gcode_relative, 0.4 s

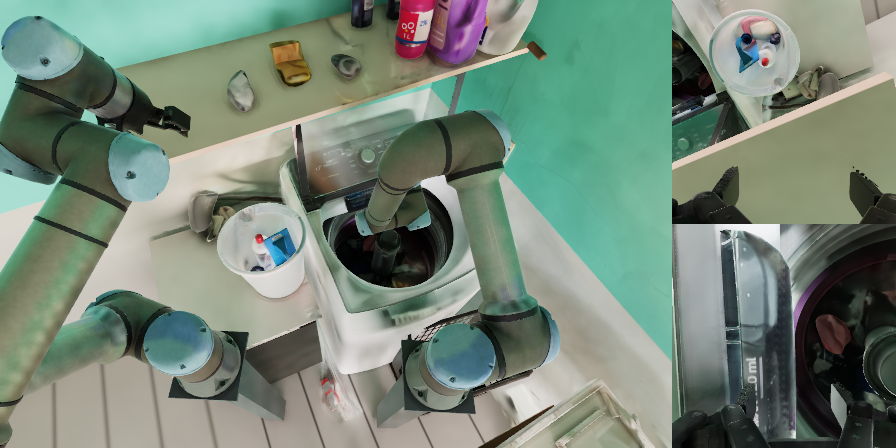R 658 -178 -544, 37 18 -91, -82 -40 -41, 64. L 369 331 65, 47 0 -88, 1 100 0, 88. Camera -175 -47 603, 53 3 -85, 5 -100 -1

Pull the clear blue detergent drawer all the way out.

T1 G91 G1 X-7.5 Y-3.2 Z-0.6 A0.0 B0.0 C0.0 S63.6
